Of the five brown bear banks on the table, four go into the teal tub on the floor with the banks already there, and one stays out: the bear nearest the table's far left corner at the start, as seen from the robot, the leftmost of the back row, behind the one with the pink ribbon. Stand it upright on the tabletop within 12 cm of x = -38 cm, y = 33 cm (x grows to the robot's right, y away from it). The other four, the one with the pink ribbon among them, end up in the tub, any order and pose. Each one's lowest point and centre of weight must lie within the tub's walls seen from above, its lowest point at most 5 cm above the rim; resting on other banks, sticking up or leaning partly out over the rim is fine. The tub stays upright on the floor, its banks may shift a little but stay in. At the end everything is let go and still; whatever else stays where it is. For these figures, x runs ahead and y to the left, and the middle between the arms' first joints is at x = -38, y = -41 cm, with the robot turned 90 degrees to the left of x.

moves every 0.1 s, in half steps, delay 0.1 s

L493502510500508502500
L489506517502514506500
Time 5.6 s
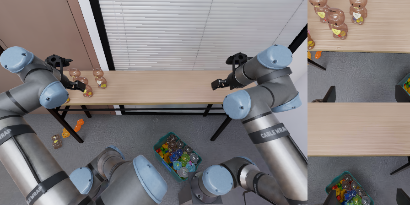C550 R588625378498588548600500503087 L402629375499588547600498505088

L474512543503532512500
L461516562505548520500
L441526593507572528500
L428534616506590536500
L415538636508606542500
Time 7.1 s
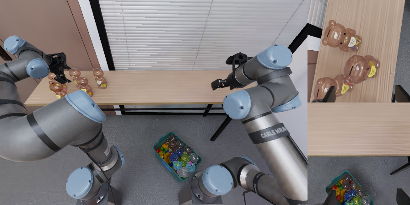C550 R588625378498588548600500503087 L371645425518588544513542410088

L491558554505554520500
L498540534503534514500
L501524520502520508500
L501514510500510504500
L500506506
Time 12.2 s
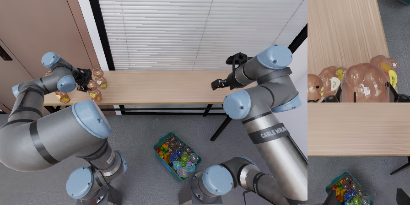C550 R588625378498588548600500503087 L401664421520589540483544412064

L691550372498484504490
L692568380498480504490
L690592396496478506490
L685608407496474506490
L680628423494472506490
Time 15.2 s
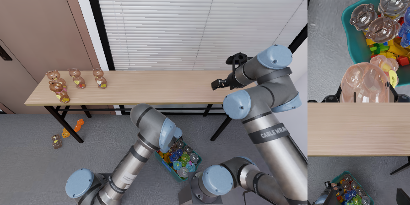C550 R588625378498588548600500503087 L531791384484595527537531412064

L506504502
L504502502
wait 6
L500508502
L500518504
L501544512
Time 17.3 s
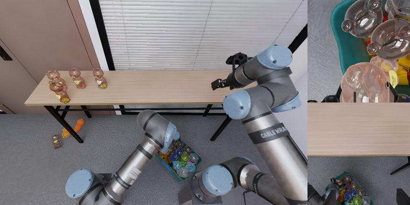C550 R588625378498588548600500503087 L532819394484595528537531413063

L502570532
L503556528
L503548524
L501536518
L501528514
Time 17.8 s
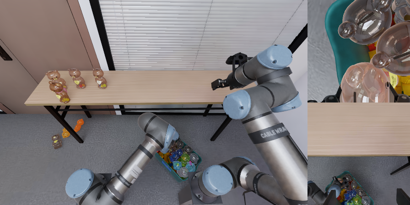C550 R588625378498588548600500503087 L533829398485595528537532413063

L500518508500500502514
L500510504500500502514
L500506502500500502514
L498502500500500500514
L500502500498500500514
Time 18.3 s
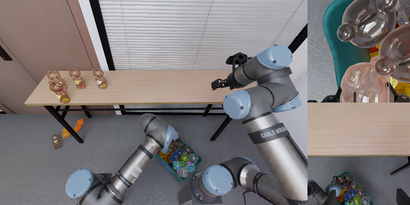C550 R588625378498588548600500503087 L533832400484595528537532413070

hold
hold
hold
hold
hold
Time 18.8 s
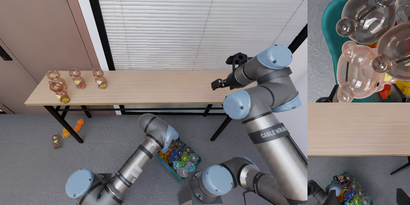C550 R588625378498588548600500503087 L533832400484595527537531412077

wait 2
L500486498
L502476496
L504448492
L507422486
L495388484
L481360483
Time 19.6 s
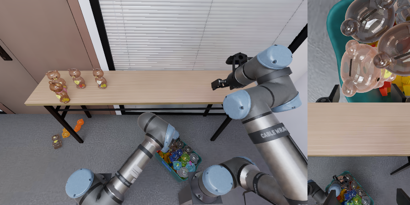C550 R588625378498588548600500503087 L533827399484595527537531412077

L453332486
L427314488
L408302493502500500510
L398294495502502500510
L396290497500504500510
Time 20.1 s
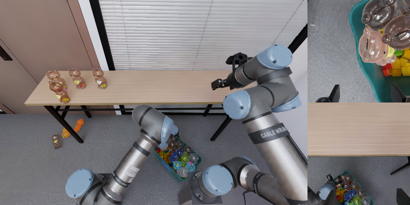C550 R588625378498588548600500503087 L526802397484595527537531412077

L396288497500506502510
L396286497500508502506
L398286497500510502500
L398286497500512502500
L400286497498514502500
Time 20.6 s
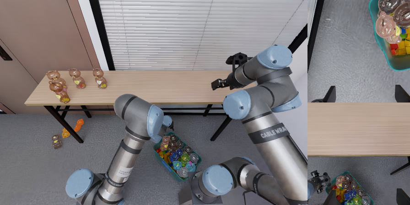C550 R588625378498588548600500503087 L511770398484595527534531411087

L400286499498518504500
L400286499498520504500
L400286497498522504500
L400286497498524504500
L400286497498524504500
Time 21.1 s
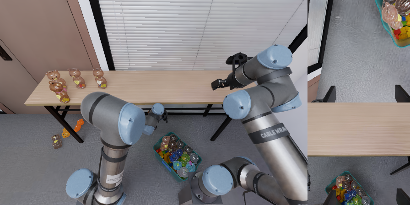C550 R588625378498588548600500503087 L496738398485595528525531408087

L400286497498526504500
L400286497498526506500
L400286497498526506500
L400286497498526506500
L400282499498528504500
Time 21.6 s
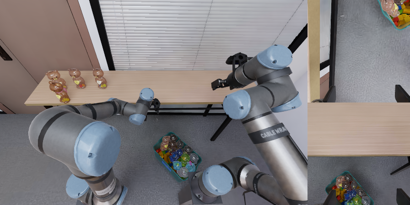C550 R588625378498588548600500503087 L481706398487595528512530405087

L396286505498528504500
L391288512498528504500
L380300528500526504500
L370310543500526504500
L356334567500524504500
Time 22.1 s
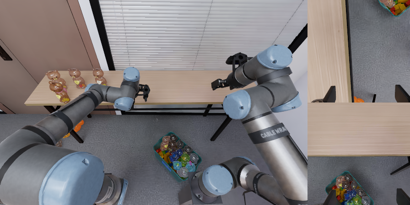C550 R588625378498588548600500503087 L465675400489595529498529404087

L347354588498524504500
L338386612498522504500
L333412630498522504500
L330446645498520504500
L332472656500518504500
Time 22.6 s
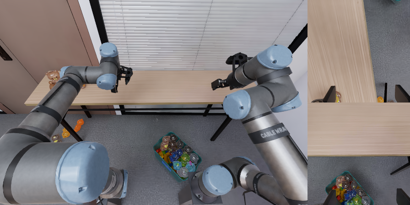C550 R588625378498588548600500503087 L442654414491595529485528405087

L333494664500514504500
L335508668500512502500
L339516668500510502500
L341520668500508502500
L356522653
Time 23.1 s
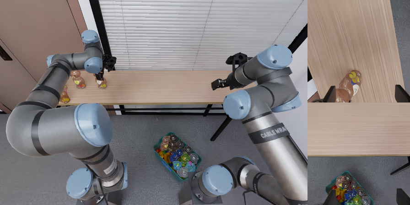C550 R588625378498588548600500503087 L418652439491595530478527406087

L371520638
L398518609
L422514584
L449510555
L468506532
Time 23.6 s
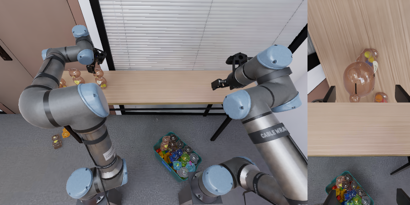C550 R588625378498588548600500503087 L400655458491595530476527407087

L483504517
L491502510
L496502504
hold
hold
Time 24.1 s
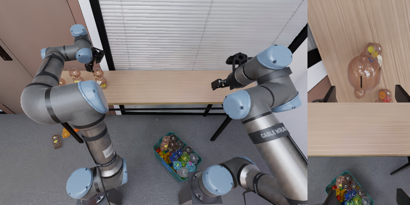C550 R588625378498588548600500503087 L397656461491595530476527407087

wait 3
L500510502
L500522506
L497546512500498498500
L497570516
L497580520
L495584522
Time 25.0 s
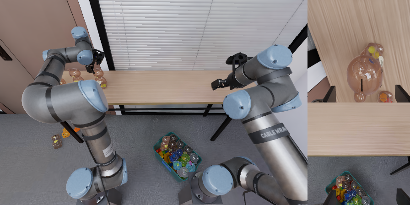C550 R588625378498588548600500503087 L397659462491595530476527407087

L495576520
L495566518
L497552514
L497540510
L500526506
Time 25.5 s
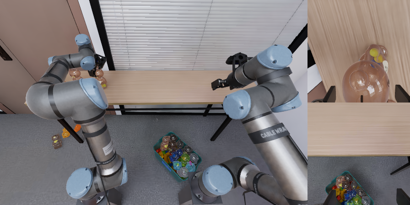C550 R588625378498588548600500503087 L396670465492595530477527407087

L500516502
L500510500
L500506500
L502504500
hold
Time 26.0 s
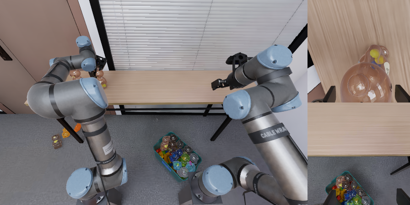C550 R588625378498588548600500503087 L396673466492595530477527407087

hold
hold
hold
L500500500500500500460
L500500500500500500460
L500500500500500500460
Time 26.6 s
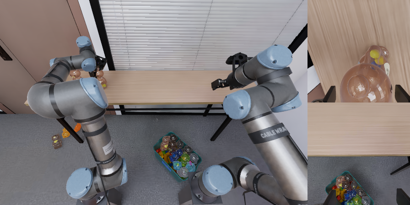C550 R588625378498588548600500503087 L396673466492595530477527407087

hold
L500500500500500500460
L500502498498500500460
L498488498498500500460
L498474498498500500460
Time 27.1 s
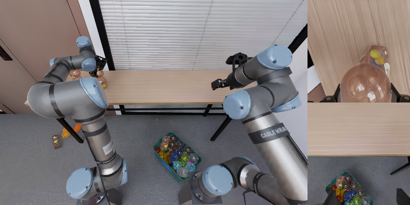C550 R588625378498588548600500503087 L396673466492595530477527407068

L513452489
L525432479
L567438447
L600452419
L636470391
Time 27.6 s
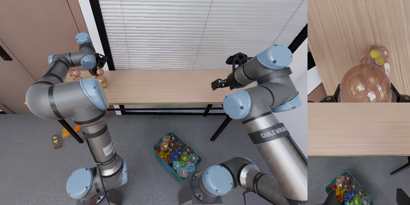C550 R588625378498588548600500503087 L398668464492595529477526406068

L657484372
L671490361502502502490
L678494355500504502490
L680496351498508502490
L682496351498510504490
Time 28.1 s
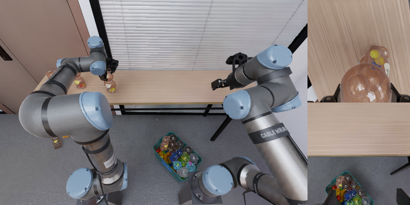C550 R588625378498588548600500503087 L423665445492595529476526406068

L682498349496514504490
L682502349494518506490
L682512349492520506490
L682520351490524505490
L680538355490526507490
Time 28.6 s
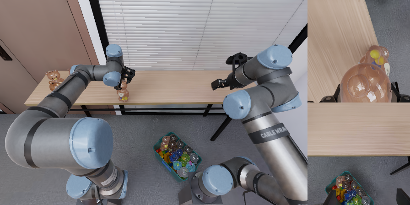C550 R588625378498588548600500503087 L448665425492596527470523408068

L680554357490528507490
L673578365490530507490
L669596371488530507490
L660618382487532509490
L654636392487532509490
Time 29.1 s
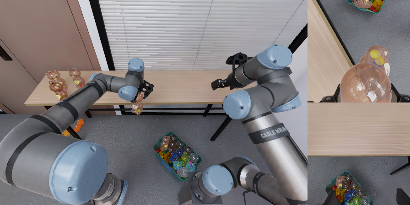C550 R588625378498588548600500503087 L477674402492597522455516412068

L643658403487532509490
L635672411487534509490
L624684420486532509490
L616692428486532509490
L610698434488532507490
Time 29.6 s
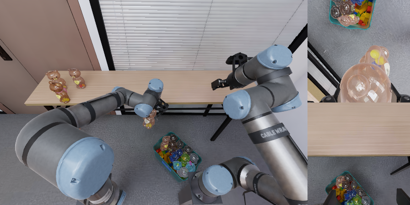C550 R588625378498588548600500503087 L499698387491598516440507421068

L607702437488530507490
L605704437488530507490
L605704439490528507490
L607704441490524505490
L607704443492522506490
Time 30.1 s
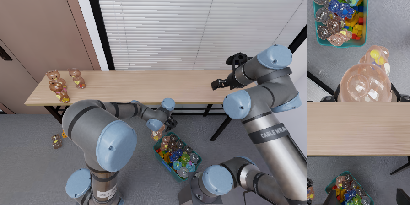C550 R588625378498588548600500503087 L515728378488599511428499431068

L611704452494518504490
L612706458494516504490
L612700468496512502490
L611696476496508502490
L601674483
